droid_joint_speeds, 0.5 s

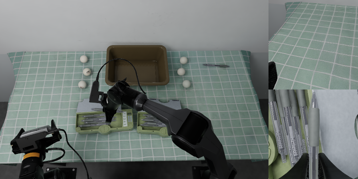R joints 52 123 -99 9 55 -33, 274 111 91, 3 27 -96, 99 -11 -1, 10. L joints 19 17 -7 -3 22 4, 178 348 182, 86 29 -43, 30 -95 -5, 99. Camera 4 12 871, 42 -2 -91, -2 -100 1

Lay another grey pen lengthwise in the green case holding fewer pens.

[0.04, 0.18, -0.27, 0.04, 0.12, -0.16, 0.97, 0.00, 0.00, 0.00, 0.00, 0.00, 0.00, 0.00]
